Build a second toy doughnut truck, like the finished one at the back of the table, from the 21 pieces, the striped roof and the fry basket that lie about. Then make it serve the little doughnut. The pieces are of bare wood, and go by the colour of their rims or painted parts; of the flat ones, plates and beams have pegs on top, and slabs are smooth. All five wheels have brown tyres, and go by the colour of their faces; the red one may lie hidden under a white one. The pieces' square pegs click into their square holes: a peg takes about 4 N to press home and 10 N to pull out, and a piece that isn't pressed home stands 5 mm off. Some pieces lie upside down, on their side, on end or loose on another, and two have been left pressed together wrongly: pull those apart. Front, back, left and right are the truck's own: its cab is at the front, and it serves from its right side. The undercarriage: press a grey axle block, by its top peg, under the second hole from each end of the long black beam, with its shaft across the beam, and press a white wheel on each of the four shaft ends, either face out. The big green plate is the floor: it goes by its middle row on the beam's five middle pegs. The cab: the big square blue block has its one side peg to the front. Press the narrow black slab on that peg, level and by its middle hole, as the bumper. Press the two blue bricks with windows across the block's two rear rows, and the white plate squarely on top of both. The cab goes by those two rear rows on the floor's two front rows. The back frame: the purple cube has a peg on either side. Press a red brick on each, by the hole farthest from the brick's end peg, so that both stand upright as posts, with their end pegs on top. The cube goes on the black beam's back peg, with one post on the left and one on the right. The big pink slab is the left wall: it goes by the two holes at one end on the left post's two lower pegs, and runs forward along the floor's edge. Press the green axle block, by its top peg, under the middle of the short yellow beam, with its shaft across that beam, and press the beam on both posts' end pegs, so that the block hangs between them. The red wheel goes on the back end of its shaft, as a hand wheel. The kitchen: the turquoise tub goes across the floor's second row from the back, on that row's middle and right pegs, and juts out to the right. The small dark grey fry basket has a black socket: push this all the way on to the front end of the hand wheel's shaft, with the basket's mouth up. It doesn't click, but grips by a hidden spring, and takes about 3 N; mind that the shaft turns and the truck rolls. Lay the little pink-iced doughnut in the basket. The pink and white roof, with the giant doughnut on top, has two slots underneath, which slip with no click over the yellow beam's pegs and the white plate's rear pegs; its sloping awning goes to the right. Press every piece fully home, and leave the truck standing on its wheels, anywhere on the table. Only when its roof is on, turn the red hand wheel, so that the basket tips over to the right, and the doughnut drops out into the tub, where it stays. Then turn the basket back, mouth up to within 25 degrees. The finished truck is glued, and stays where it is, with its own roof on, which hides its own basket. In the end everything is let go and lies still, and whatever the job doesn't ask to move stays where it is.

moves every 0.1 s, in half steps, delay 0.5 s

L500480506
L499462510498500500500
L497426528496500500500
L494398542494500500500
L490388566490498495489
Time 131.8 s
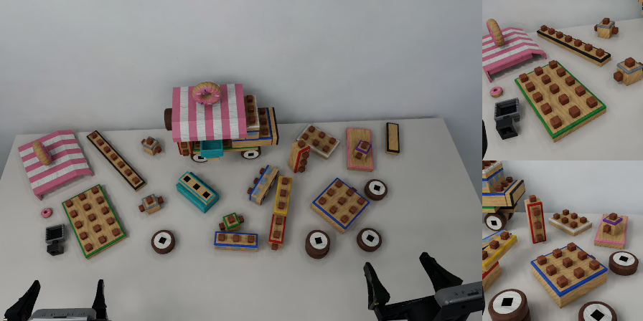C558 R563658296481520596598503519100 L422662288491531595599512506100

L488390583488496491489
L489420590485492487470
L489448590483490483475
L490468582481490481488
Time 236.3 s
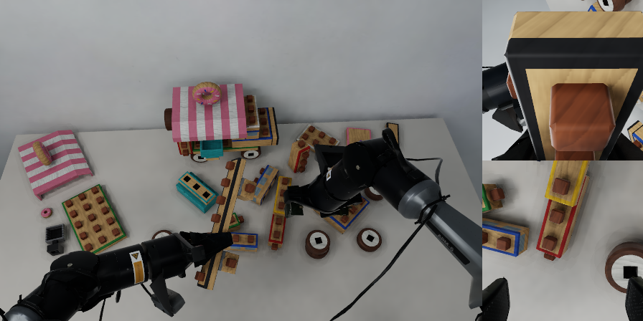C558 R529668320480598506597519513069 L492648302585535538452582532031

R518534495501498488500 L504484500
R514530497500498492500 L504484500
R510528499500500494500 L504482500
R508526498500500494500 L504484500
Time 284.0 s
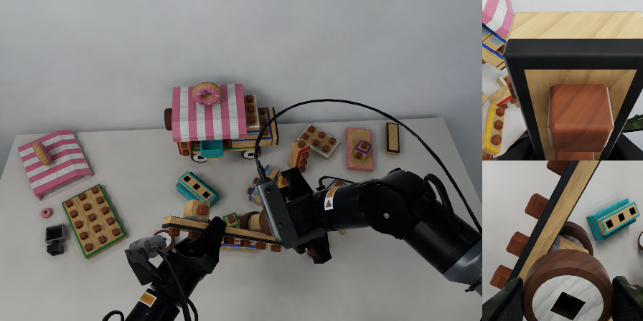C558 R512642307446581523465454582051 L487639307549505587551418476031

R506492496
R506494496
R506496494
R506498494500500502490
R506500492
R506502492
R504502494
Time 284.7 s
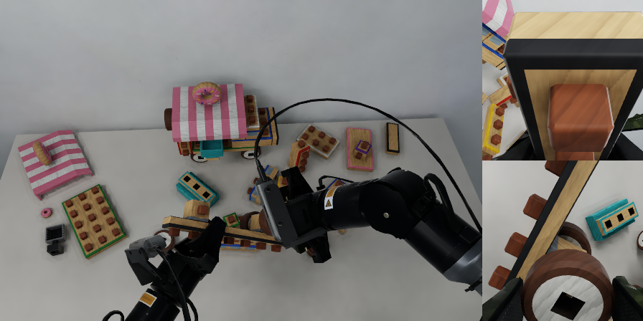C558 R512642307446581523465454581051 L487639307549505587550417476031

R504500496
R504500496
R504500496
R504500496
R504500494
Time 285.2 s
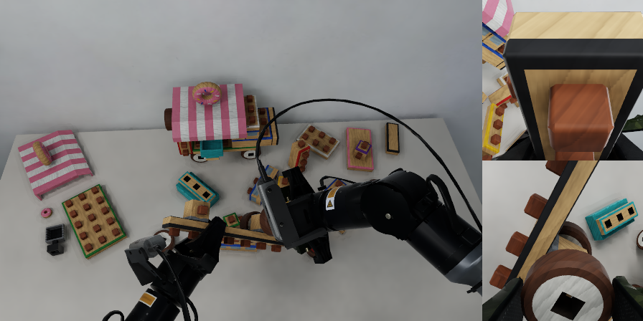C558 R512642306446581523466454582051 L487639307549505587550417476031

R504500494
R502500496
hold
hold
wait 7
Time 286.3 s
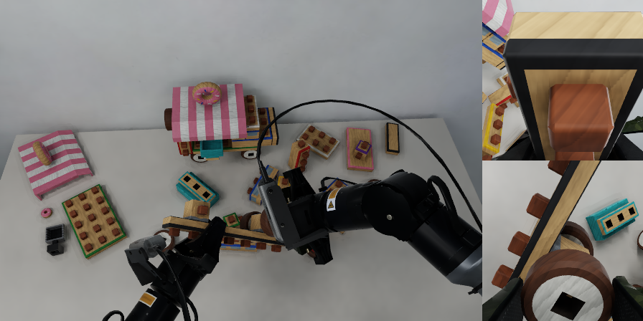C558 R512642306446581523466454582051 L487639307549505587550417476031

R500502500
R500504502
R500506502
R500506502498500498490
R498506502
R498508502
R498510502
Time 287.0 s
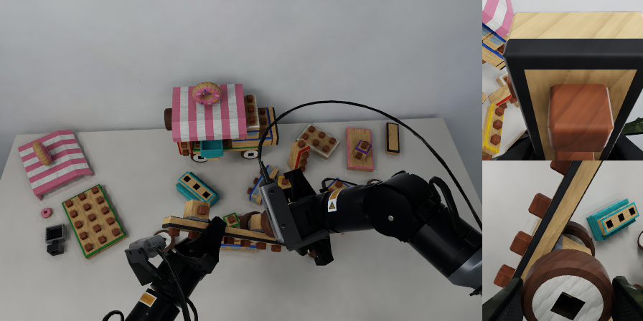C558 R512642306446581523466453582051 L487639307549505587550417476031

R498510502496500498490
R498512502
R498514502494500496490
R498512502
R500500500500500500490
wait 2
